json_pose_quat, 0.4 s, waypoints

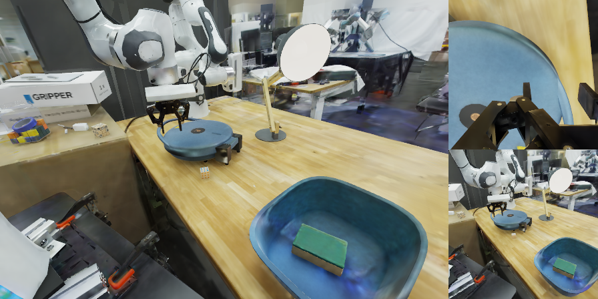R 500 111 159, 6 14 -99, -79 61 4, 55. Camera 65 -417 423, 72 51 -48, 55 -84 -6
{"arm": {"position": [0.500, 0.111, 0.159], "rotation": [0.055, -0.440, 0.895, 0.048], "gripper": 0.055}}

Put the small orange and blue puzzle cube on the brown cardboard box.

{"arm": {"position": [0.495, -0.024, 0.152], "rotation": [0.047, -0.379, 0.924, 0.022], "gripper": 0.054}}
